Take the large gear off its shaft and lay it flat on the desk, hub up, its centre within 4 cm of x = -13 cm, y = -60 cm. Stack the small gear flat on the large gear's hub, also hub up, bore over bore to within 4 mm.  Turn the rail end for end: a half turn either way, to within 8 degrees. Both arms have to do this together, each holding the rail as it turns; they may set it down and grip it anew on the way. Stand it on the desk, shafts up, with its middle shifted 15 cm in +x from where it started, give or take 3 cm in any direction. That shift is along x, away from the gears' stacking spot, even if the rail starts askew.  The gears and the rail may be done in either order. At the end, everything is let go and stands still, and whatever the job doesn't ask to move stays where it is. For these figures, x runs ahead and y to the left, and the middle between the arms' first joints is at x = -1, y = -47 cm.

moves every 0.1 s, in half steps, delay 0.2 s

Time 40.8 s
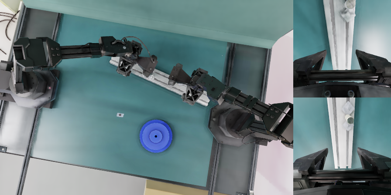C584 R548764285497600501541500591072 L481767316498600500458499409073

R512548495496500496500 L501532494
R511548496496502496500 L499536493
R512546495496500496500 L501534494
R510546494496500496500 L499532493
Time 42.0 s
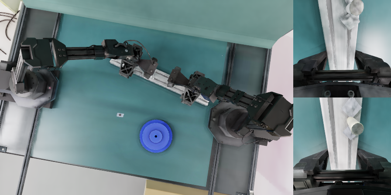C584 R548778285497600501542500591060 L482777315499600499458499409060

R512514495497500496460 L499506497502500501460
R514506494496500494490 L501498498
R513498493496500496490 L499490502
R513482493 L497474501
R509466496 L499458502
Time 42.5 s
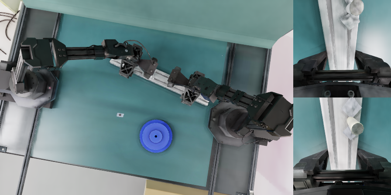C584 R548778285497600501542500591060 L482777315499600499458499409060

R508458497 L498446504
R510458498 L498440508
R508474497 L496456507
R510490498 L496470507
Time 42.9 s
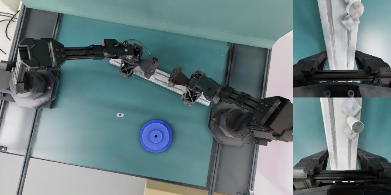C584 R549772285498600500541501591060 L482772315499600499458498409061

R510500498 L498480508
R510504498 L498480508
R509504500 L498480508
R509504500 L496482507
